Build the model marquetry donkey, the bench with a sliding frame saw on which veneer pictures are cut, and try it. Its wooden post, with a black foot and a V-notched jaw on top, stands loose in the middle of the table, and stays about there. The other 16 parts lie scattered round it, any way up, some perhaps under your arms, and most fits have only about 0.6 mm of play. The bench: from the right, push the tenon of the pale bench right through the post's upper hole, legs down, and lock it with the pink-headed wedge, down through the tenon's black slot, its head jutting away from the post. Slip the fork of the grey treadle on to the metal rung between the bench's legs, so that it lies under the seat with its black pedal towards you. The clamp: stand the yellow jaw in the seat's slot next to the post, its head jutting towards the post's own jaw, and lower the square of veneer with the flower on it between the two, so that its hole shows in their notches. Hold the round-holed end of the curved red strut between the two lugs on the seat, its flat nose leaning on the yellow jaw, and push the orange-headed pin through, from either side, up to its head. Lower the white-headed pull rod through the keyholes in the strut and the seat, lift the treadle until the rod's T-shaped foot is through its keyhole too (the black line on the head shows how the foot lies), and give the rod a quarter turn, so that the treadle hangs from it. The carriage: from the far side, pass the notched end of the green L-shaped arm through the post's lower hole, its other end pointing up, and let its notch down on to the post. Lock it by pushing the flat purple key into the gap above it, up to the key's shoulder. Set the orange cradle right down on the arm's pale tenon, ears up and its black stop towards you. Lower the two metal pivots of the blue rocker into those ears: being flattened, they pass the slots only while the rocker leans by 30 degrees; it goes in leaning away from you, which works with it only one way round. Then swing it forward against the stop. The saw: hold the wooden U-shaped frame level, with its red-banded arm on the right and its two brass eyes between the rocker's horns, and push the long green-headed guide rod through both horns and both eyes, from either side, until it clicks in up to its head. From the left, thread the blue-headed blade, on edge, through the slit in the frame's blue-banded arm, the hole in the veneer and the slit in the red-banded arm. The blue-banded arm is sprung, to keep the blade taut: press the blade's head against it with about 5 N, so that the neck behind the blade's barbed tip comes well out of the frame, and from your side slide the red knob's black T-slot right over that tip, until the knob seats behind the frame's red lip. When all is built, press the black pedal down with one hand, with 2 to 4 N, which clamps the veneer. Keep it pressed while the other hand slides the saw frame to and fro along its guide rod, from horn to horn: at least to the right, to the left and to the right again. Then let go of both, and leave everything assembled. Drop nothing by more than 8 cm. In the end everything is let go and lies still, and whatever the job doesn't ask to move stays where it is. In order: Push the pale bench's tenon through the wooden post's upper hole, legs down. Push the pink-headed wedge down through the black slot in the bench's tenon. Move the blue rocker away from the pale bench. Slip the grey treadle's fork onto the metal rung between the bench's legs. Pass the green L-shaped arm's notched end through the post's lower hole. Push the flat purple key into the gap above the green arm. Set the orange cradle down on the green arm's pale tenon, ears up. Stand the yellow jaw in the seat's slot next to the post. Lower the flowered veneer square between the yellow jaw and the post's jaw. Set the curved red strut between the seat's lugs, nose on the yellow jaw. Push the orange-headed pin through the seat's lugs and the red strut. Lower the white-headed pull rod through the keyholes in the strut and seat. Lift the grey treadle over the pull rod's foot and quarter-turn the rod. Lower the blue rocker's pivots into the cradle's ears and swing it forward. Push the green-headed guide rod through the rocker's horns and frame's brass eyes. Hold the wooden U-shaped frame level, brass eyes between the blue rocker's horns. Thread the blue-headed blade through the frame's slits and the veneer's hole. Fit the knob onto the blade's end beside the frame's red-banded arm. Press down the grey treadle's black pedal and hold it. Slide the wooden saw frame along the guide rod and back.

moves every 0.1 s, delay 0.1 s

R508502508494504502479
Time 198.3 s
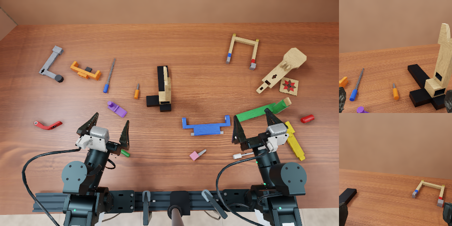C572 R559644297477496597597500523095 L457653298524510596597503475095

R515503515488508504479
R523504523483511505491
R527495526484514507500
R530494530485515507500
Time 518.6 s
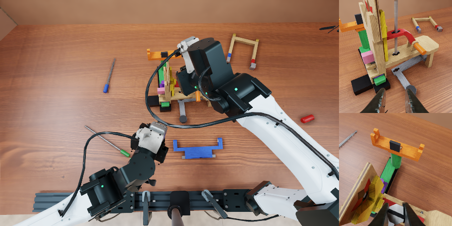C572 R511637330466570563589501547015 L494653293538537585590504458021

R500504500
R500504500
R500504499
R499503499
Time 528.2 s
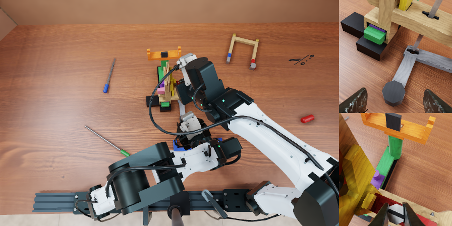C572 R511655330467570564589501546015 L512687305467551580588485545055

hold
L499505502
L498508504
L496511505
L496513506
L492515507498500504500
L491517507497500505500
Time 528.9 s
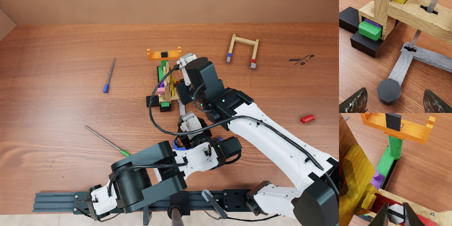C572 R511655330467570564589501546015 L513690306469551580587483545055

L492513504498501504500
L493511504498501503500
L493511503498501503500
L493512504498500503500
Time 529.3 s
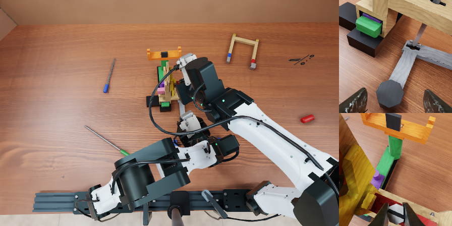C572 R511655330467570564589501546015 L513693308468551580587483545055

L492511503498500504500
L493510503498501503500
L494510504
L493510504498501503500
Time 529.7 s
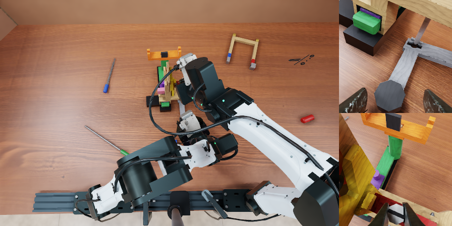C572 R511655330467570564589501546015 L512695309469551580587483545055

L492509502498500504500
L492507501498500503500
L494505501498500503500
L494504501498500502500
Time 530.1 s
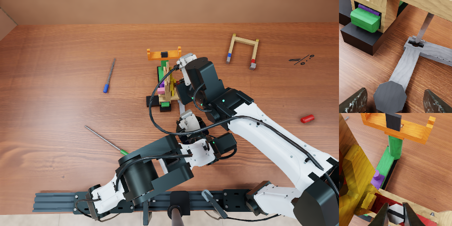C572 R511655330467570564589501546015 L512696309468551580588484545055

L494503501
L494503501
L495503500
L498502499
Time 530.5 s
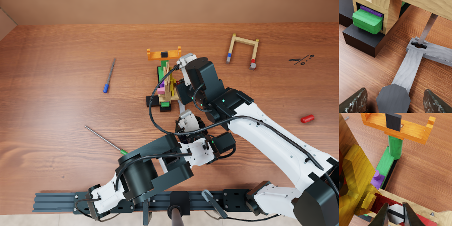C572 R511655330467570564589501546015 L510697310467551579588486546055

hold
hold
L500501499499501500463
L500500500500500500463
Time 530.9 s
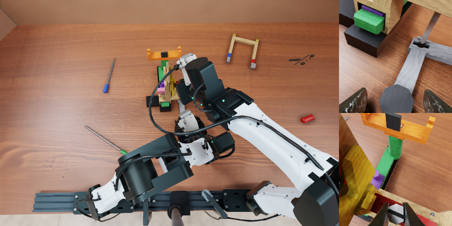C572 R511655330467570564589501546015 L510697310467551579588487545036

L500499500500500500482
L501499500500500499489
L501499500500500499489
L501499500500500500489
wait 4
L501498500
L501497501500500501490
L502497501500500502490
L502496501
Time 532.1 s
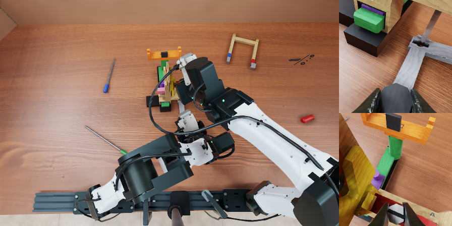C572 R511655330467570564589501546015 L510697310466551579588488545029

L502496501501500502490
L502496501501500503490
L503496501501500503490
L503496502502500503490
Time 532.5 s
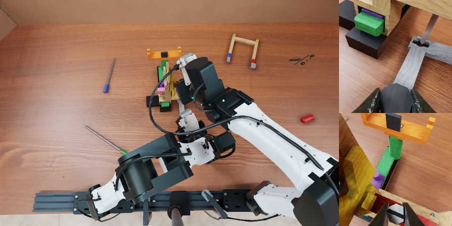C572 R511655330466570564589501546015 L510696309465551578589491546029

L502497502502500503490
L502497502502500503490
L502497502502500503490
L502496502503500503490
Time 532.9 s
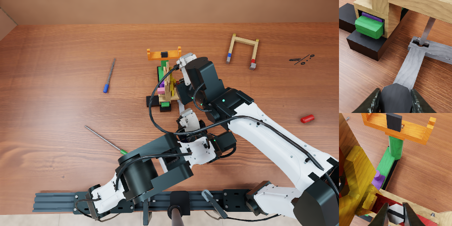C572 R511655330466570563589501546015 L510695309464551578589492546029

L502496502503500504490
L502495502503500505490
L502495502503500505490
L502495502503500505490
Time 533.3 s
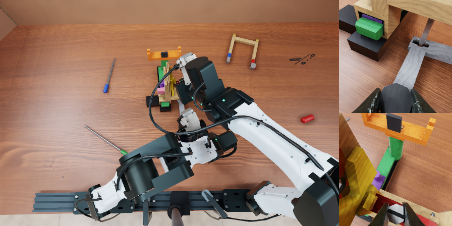C572 R511654330466569564589501546015 L510695309463551577588494547029

R501502500 L501494502503501506490
R501502500 L501494502503501506490
R501502500 L501494502503501507490
R501502500 L502493502503501507490
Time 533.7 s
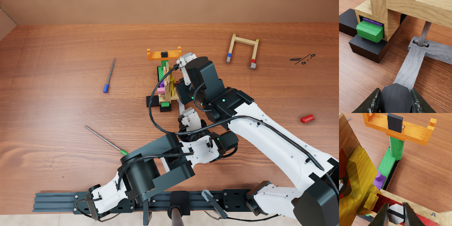C572 R510654330466569563589501546015 L510694309461550577589498546029

R502502500 L502494502503501506490
R502502500 L502495502503501506490
R501502500 L502495502503501506490
R501502500 L502495502503500506490
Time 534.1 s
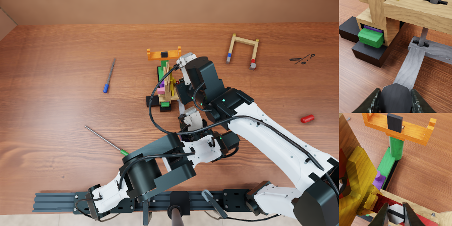C572 R510654330466569563589501546015 L510692309459548577589502546029

R501502500 L503496501503500504490
R501502500 L503499501503500502490
R501502499 L503500501503500501490
R501502499 L502500501503500501490
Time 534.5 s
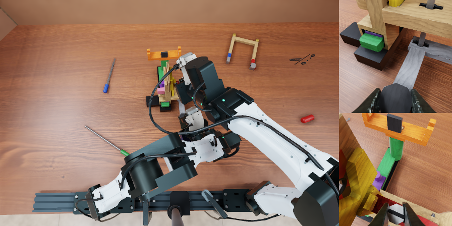C572 R510654330466569564589501546015 L510691310457547577589505546029

R501502499 L502500501503501501490
R501502499 L502500501
R501502499
R501502499
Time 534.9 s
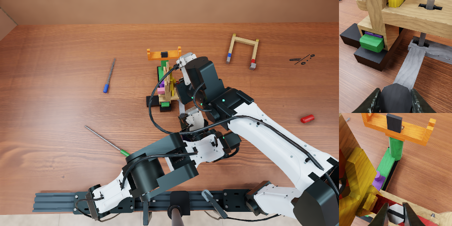C572 R511654330466569564589501546015 L510691310457545578589506546029

hold
hold
hold
hold
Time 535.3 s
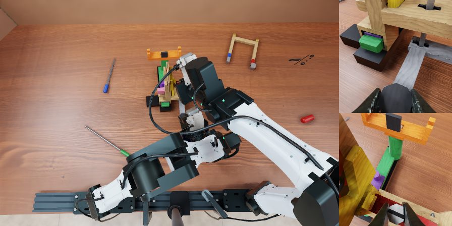C572 R511655330467569564589501546015 L510691310457545578589506546029

hold
hold
R499500499500493500490
R498499499500487500490
R496499498500482500490
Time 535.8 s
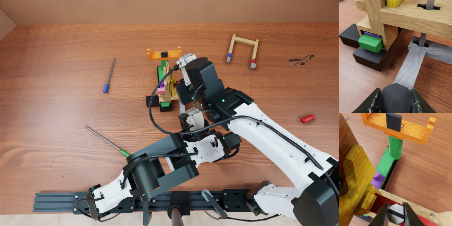C572 R510655330465570563587500549015 L510691310457545578589505546029

R496499498500480501490
R497499497500479501490
R497499497499478501490
R497499497500477500490
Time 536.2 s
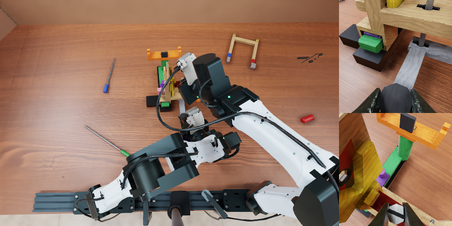C572 R510655330454569556577500563015 L510691310457545578589506546029

R496499498500477500490
R496498498499477500490
R496498498499477500490
R497498498500478501490
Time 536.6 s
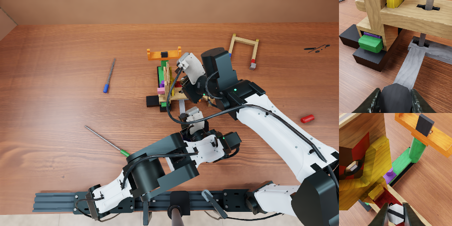C572 R510655329446570547565500576015 L510691310457545578589506546029

R497498498500478501490
R498498498500478501490
R498498499500478501490
R498498499501478501490
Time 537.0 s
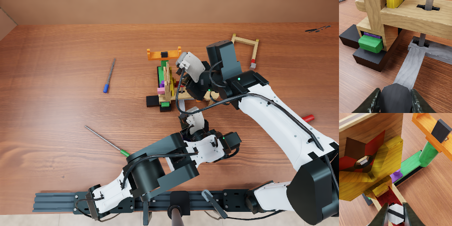C572 R509655329437570533547500589015 L510691310457544579589506546029

R499498499501478502490
R499498499501478502490
R499498499501479502490
R499498499501479502490
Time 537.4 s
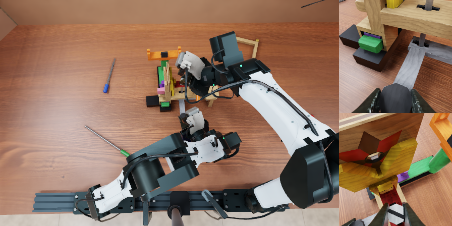C572 R509655329432571520528500596015 L510691310457544579589506545029

R499498499501479502490
R500498499501479502490
R500498499501480502490
R500498499501480503490
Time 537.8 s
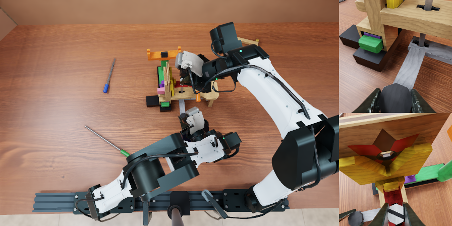C572 R509655329430571505507500600015 L510691310457544579589506545029

R500498500501480503490
R501498500501480503490
R501498500501481503490
R501498500501481503490
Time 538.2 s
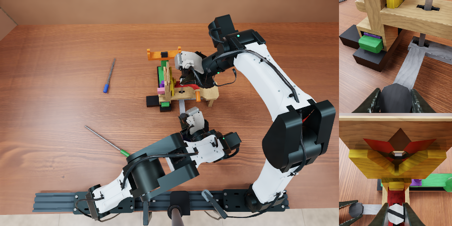C572 R509655328431571490486500599015 L510691310457544579589506545029

R501498500501481503490
R501498500501481503490
R501498500501482503490
R501498501501488503490
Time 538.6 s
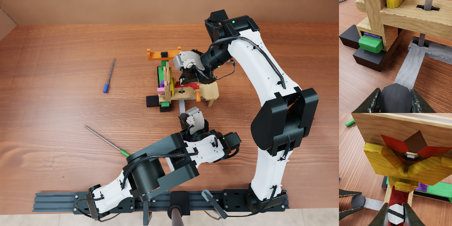C572 R509655328434571476466501594015 L510691310457544579589506545029

R500498502501494503490
R500498502500498502490
R500498502
R500498502
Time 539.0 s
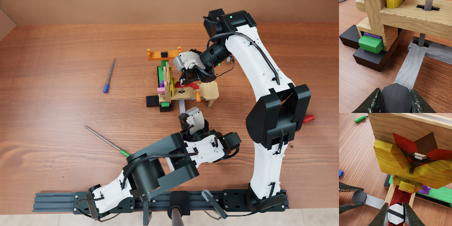C572 R509655327435571473461500592015 L510691310457544579589506545029

R500498502
R500498502
R500498502
R499498502
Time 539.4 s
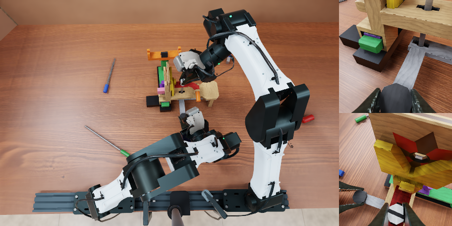C572 R509655327435571472461500592015 L510691310457544579589506545029

R499498502
R499498501
R499498501
hold
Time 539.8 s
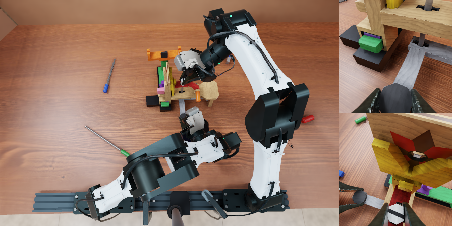C572 R509655328435571472461500592015 L510691310457544579589506545029

R499498500
R499498500
R499498500 L500501500500499499490
R499498500 L500502500500499498490
L501503500500499496490
L501504500500500496490
L501504499500500496490
L501504499500500497490
L501502499
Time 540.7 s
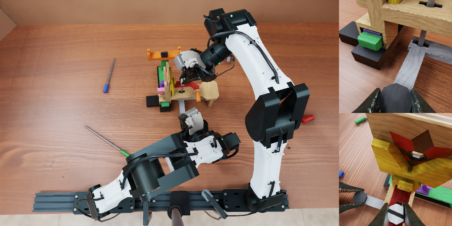C572 R509655328434570472461500592015 L510692310458544579589502546029

hold
hold
hold
R500499500501500500523 L500501500499500498517
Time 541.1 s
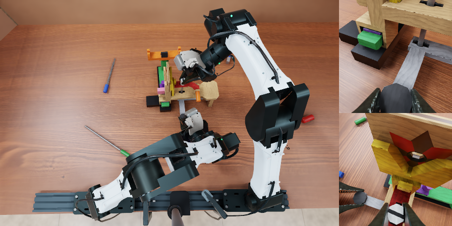C572 R509655328434570472461500592015 L510692310458544579589502546029

R500499500501500500523 L500501500499500499517
R500499500500500500516 L501499500499500499512
L502496501
L502496502
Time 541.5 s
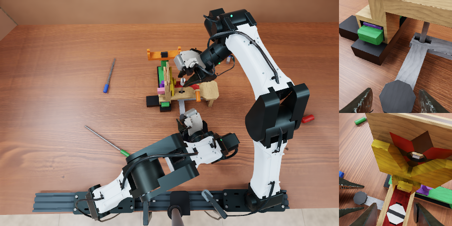C572 R509655328434570472461500592038 L510694309459547578589502546045

L502495502
L502495502
L502496501
R506492502 L503489498
R511484504501501501500 L505484495
R519481514503504507500 L508474491
R523484522504507513500 L513468487501500496500
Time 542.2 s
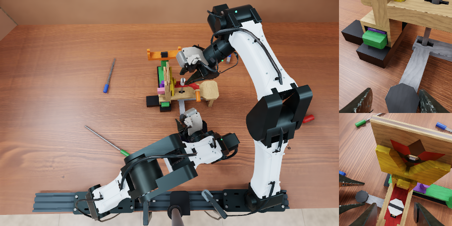C572 R512649330432569475464498593038 L509690308457546577589507546045

R524488526504510516500 L511475485495501492500
R520489527505510518500 L506486486488502489500
R517494523504510519500 L499497485481503491500
R516496520503510520500 L493507483477506495500
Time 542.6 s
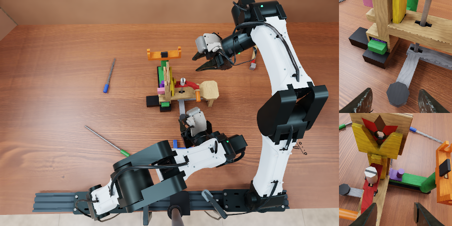C572 R521647341419558490478485596038 L512681304463555575590501543045

R518496519503511520500 L491515482474508497500
R519493518503511521500 L490517483473509498500
R519493519503512521500 L490516484473510498500
R520496520502512521500 L492515483474510498500
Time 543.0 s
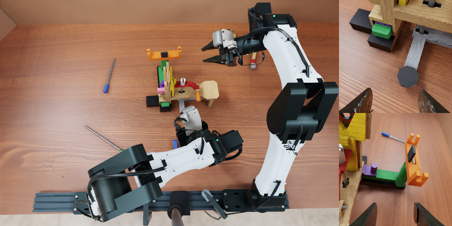C572 R530650352409541507495471596038 L509682299472573562593505536045

R512495507497508515500 L495514486480508499500
R512499506494507515500 L496513485481508498500
R512501512498508516500 L495513484480508497500
R511502508495507514500 L495510487483506497500
